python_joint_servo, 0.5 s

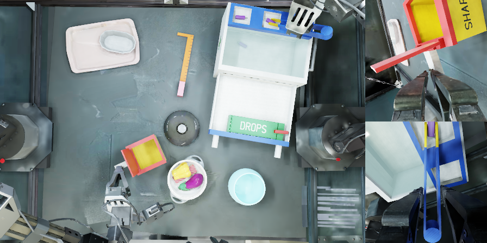R joints -59 2 9 -6 90 -28, 283 -323 185, -11 -20 -97, 87 -49 0, 22. L joints -40 26 10 39 96 -51, -91 149 107, 83 1 -56, -56 1 -83, 0. Camera 1 -1 861, 6 -3 -100, 0 -100 3
right.servo_j([-1.030, 0.036, 0.156, -0.101, 1.569, -0.482])
right.gripper.move(0.022)
left.servo_j([-0.691, 0.455, 0.167, 0.683, 1.678, -0.892])
left.gripper.move(0.000)

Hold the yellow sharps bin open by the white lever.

right.servo_j([-1.016, 0.014, 0.118, -0.102, 1.621, -0.477])
right.gripper.move(0.012)
